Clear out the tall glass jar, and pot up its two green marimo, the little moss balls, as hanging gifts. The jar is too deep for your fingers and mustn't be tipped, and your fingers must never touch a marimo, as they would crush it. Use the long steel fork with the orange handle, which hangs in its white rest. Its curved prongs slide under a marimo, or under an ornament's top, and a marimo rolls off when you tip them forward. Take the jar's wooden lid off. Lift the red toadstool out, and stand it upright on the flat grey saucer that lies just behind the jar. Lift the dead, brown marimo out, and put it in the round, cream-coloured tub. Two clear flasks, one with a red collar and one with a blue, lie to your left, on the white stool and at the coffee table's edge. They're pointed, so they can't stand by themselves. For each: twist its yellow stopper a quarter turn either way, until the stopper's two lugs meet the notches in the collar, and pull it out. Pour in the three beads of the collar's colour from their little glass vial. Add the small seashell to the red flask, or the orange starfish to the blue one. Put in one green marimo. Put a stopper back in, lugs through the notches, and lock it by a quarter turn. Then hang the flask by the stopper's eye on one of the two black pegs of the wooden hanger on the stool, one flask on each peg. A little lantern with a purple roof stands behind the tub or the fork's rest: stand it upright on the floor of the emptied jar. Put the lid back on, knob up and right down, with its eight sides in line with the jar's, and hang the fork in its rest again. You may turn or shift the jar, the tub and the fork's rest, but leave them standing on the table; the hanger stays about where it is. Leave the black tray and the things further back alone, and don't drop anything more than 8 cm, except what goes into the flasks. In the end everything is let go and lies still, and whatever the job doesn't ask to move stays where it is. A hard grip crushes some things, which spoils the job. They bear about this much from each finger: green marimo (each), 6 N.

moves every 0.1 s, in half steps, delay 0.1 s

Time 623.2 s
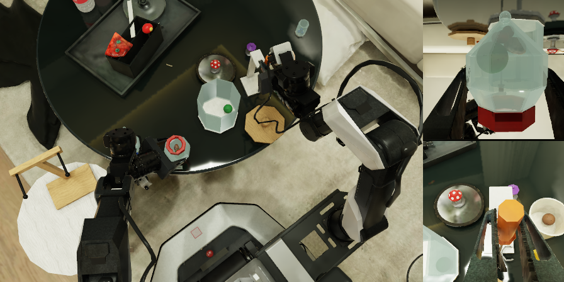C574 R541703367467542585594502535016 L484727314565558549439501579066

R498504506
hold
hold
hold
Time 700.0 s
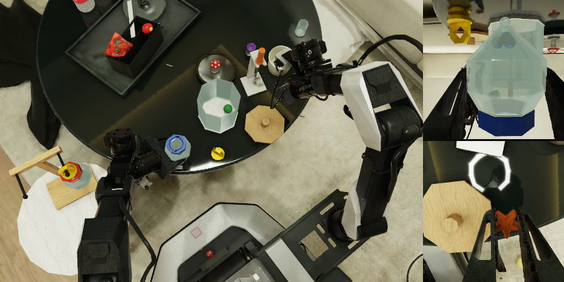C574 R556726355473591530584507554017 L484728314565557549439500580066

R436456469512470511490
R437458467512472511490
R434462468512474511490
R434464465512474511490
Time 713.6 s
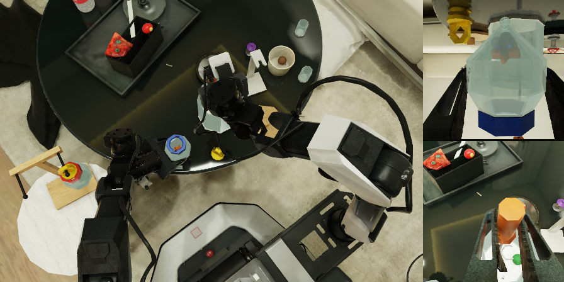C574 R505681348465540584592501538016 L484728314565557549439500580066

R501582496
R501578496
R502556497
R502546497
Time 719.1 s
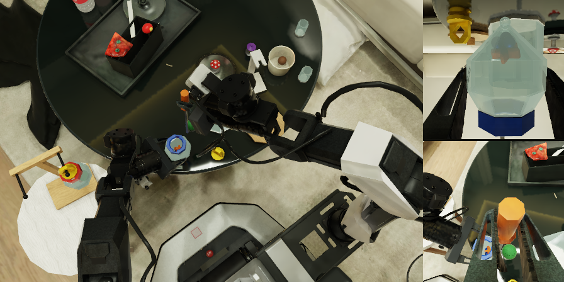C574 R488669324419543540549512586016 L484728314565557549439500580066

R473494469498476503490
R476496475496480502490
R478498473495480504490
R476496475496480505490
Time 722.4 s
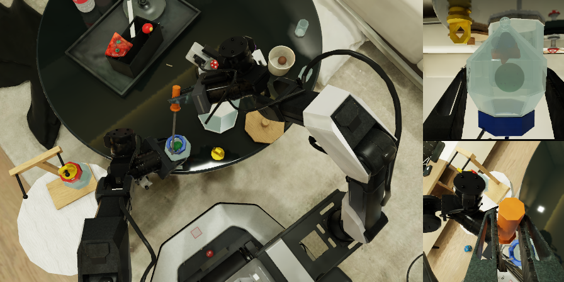C574 R483678329406533494517561578016 L484728314565557549439500580066

R502506511494502501490
R502508511492500501490
R504508515489500502490
R502510517489500502490
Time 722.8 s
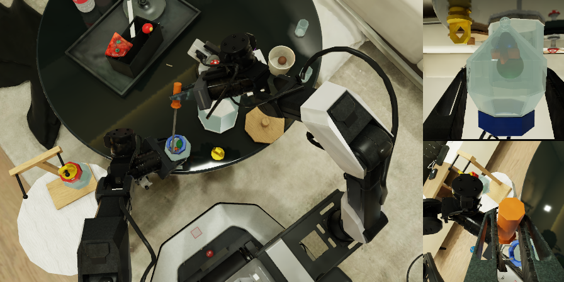C574 R483679331405531493516565574016 L484728314565557549439500580066

R502506511494500501490
R500502507
hold
hold
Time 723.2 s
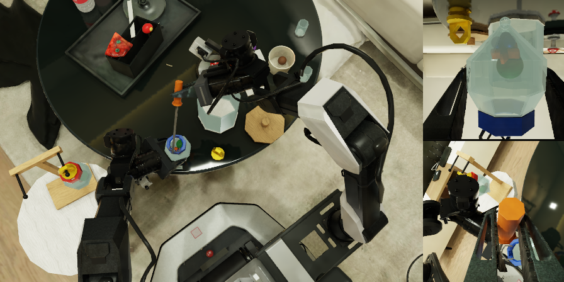C574 R484681333405531492516568572016 L484728314565557549439500580066

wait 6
R504470515505506496490
R507440530510512493490
R515436554520520490490
R519448567527522491490
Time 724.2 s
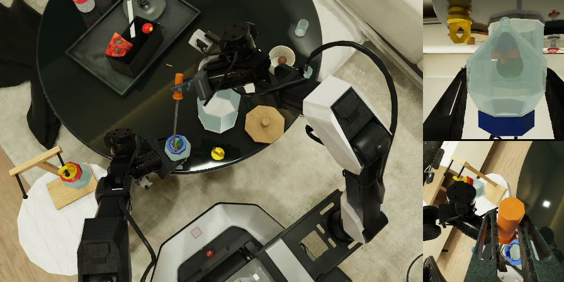C574 R485676337407535498523564573016 L484728314565557549439500580066

R526474572525524486490
R527488573525526484490
R530496570525526484490
R531498569524526485490
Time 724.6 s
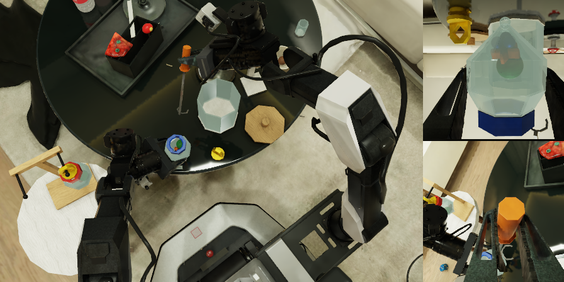C574 R490670351412542521541547578016 L484728314565557549439500580066

R535504569521524486490
R535508569521522486490
R539514567520522487490
R539518565518520489490
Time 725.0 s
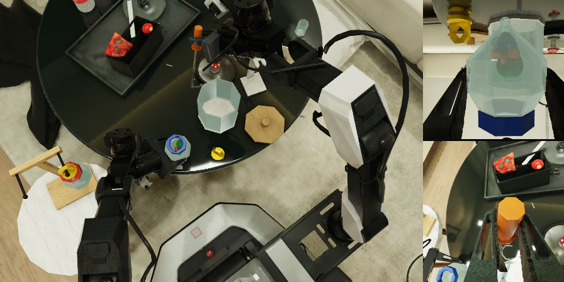C574 R496670364421545542558530576016 L484728314565557549439500580066

R542522564517518490490
R543528563516518489490
R547534558513516490490
R546536555513514490490
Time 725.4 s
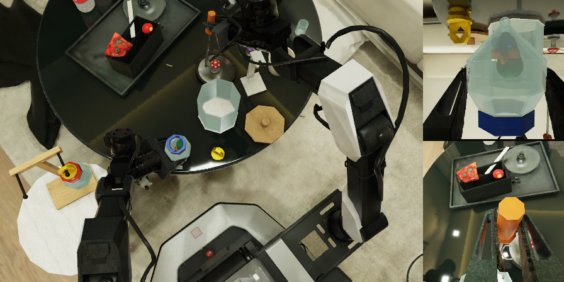C574 R503673375429544555567518572016 L484728314565557549439500580066

R549542555510514490490
R549544552509514492490
R549548547508512493490
R549550545508510493490
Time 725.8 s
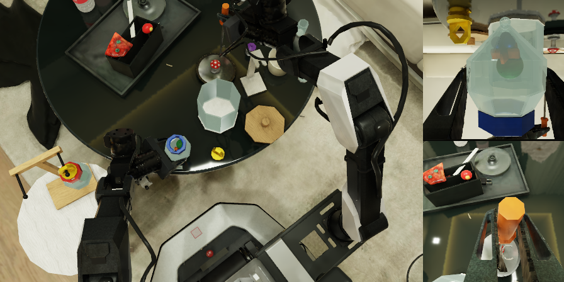C574 R513680387438542566575507566016 L484728314565557549439500580066

R532536527504506495490
R529536522501506496490
R529534522
R529534522502504497490
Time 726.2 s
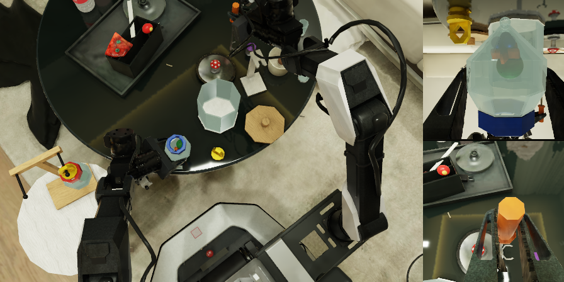C574 R519686392442542569577503563016 L484728314565557549439500580066

R522526514
R516524509
R514520508
R517520508501502498490
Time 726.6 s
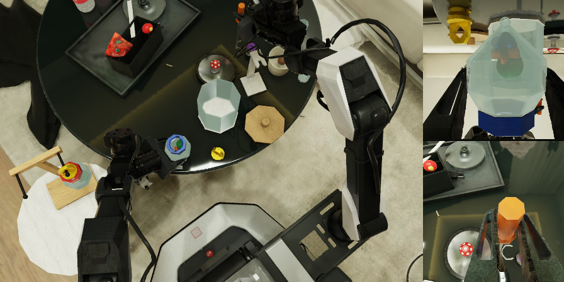C574 R523690395443542571578501562016 L484728314565557549439500580066

R514522505
R510520503
R511516506
R511516506
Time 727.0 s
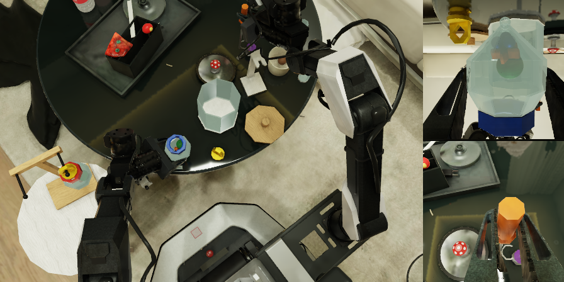C574 R525693397444542572579501562016 L484728314565557549439500580066

R511516506501502498490
R506512502
R503508500
R503504500
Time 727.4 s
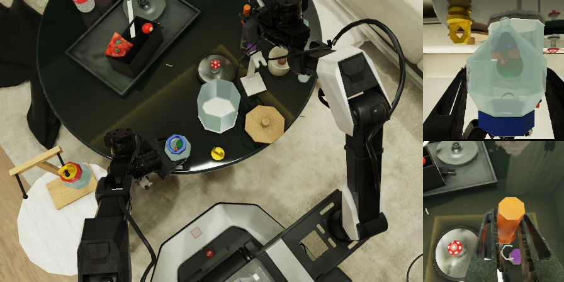C574 R527695398444542572579500561016 L484728314565557549439500580066

R503504500
R503504500
hold
hold
hold
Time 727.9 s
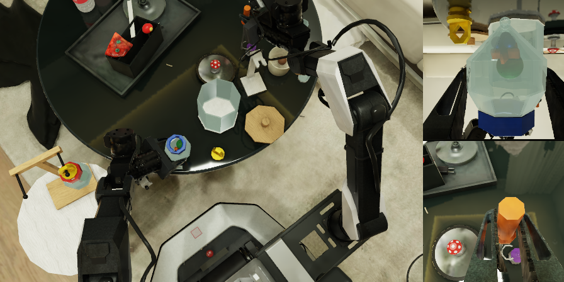C574 R527695397444542572579500561016 L484728314565557549439500580066

hold
R498510496
R494520491
R494538491
R495550494
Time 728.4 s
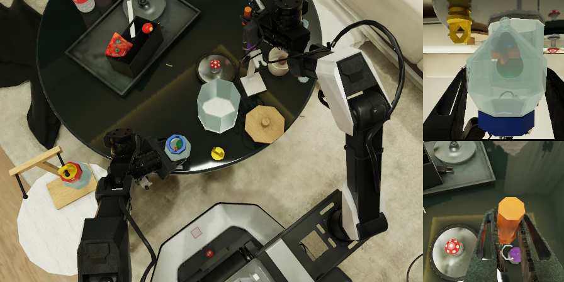C574 R527696397445541573580499561016 L484728314565557549439500580066

R498556499
R502554501
R513534510
R521516516
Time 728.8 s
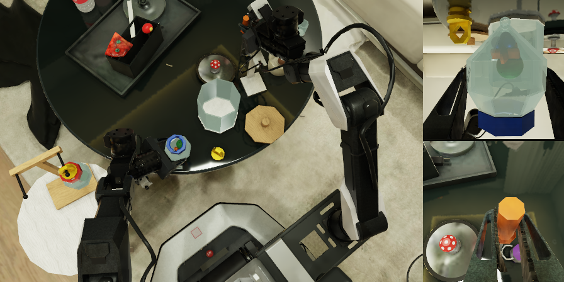C574 R527706397445542572579500561016 L484728314565557549439500580066

R530504523
R529494525
R516486515
R507478508
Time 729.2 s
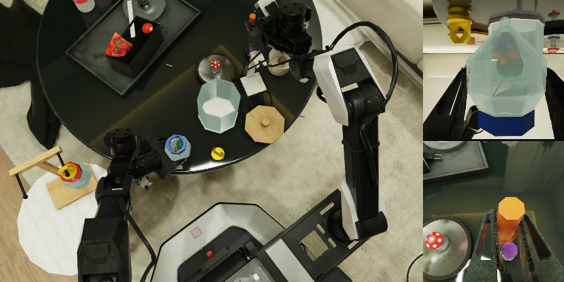C574 R532707401445542572580500561016 L484728314565557549439500580066

R499472502
R497466500
R493444500
R491428498
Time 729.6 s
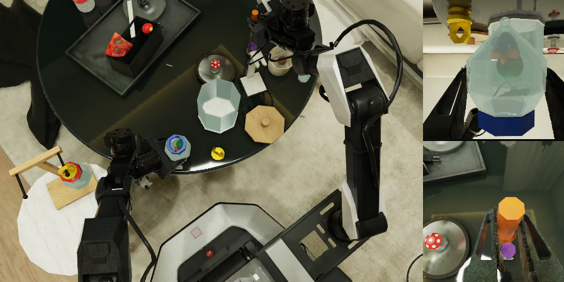C574 R533704401446543572580500560016 L484728314565557549439500580066

R484410491503498502490
R476400482505496504490
R466412469505494504490
R462424461503494502490
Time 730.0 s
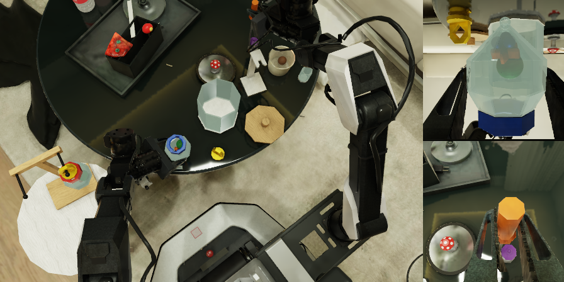C574 R531690399444543571579500562016 L484728314565557549439500580066

R459436454502494501490
R457438450503492502490
R459440449503492502490
R461444445502492501490
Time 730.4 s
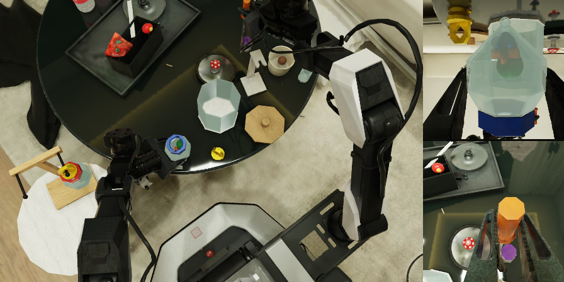C574 R524680391442542569576500565016 L484728314565557549439500580066

R462450441500492503490
R460452440500492503490
R464456438502492501490
R465458433502492501490
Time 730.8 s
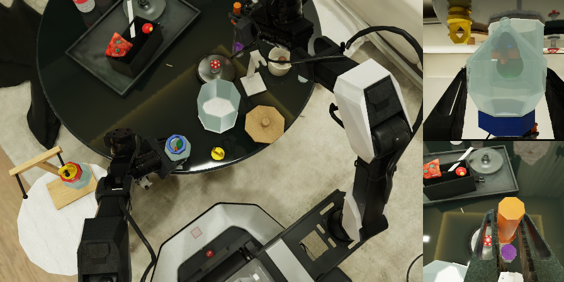C574 R518673382439543567574500568016 L484728314565557549439500580066

R467462430502492501490
R469464429500490503490
R473470427500490503490
R477476425502490501490
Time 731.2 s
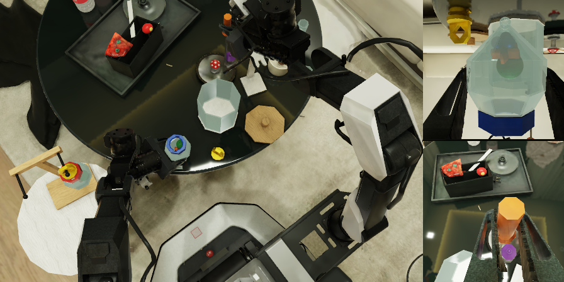C574 R513667370435542564570500571016 L484728314565557549439500580066

R485482451502494501490
R487486455500494503490
R488492456499496502490
R487492450500494500490
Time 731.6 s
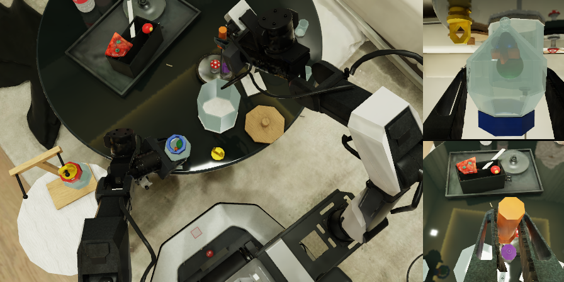C574 R509665359433542561567500574016 L484728314565557549439500580066

R490490467
R495494474
R495500474500496503490
R493500472
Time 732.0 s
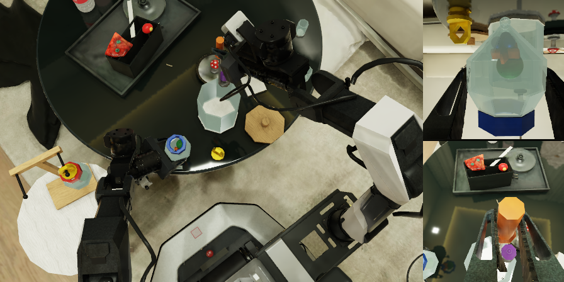C574 R508664354432542560566499575016 L484728314565557549439500580066

R495498476
R496498479
R496498479500496500490
R494498481
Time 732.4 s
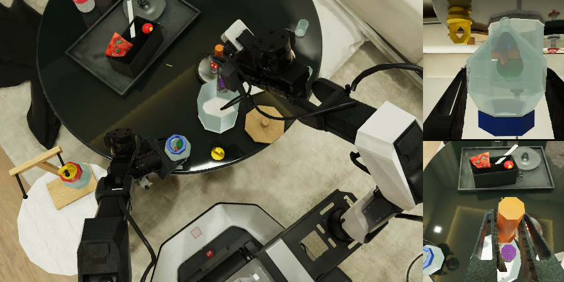C574 R508665349430542558564500577016 L484728314565557549439500580066

R496498482
R495498486
R498496493
R498494496
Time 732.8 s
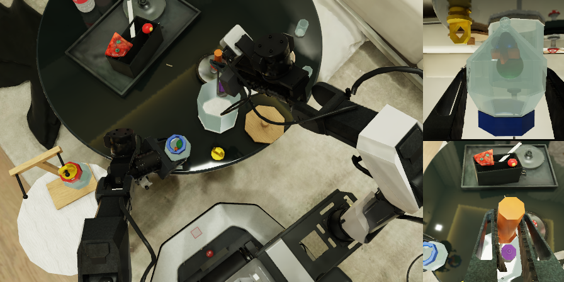C574 R507666347430543557563500577016 L484728314565557549439500580066

R498494496
R498494496
R497496498
R498496499
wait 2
R500528500
R500558500
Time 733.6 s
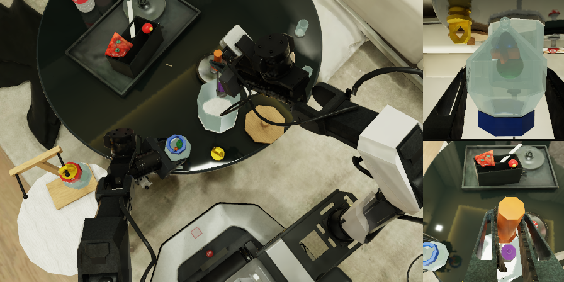C574 R507665347429541557563500578016 L484728314565557549439500580066

R501586498
R501592498
R501592498
R501590498
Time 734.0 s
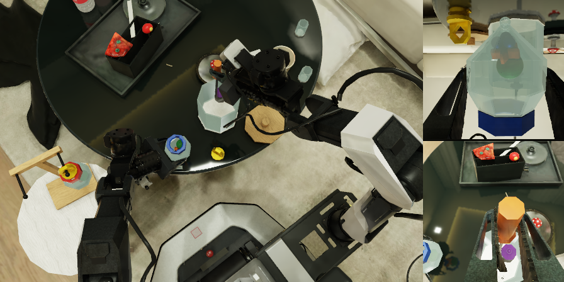C574 R507678347429540558563500578016 L484728314565557549439500580066

R501590498
R501590498
R501582498
R501572498
